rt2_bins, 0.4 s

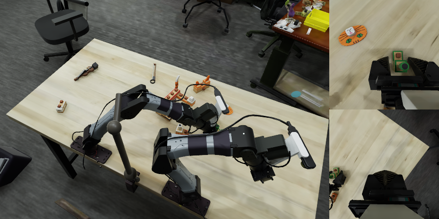R 127 -479 230, 30 -41 -86, -81 -58 0, 0. L 366 -260 24, 46 -54 -71, -77 -63 -2, 65. Camera -382 -345 1064, 56 29 -78, 47 -88 0

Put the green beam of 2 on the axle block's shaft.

0 128 128 128 128 128 128 255 129 126 124 128 128 128 76
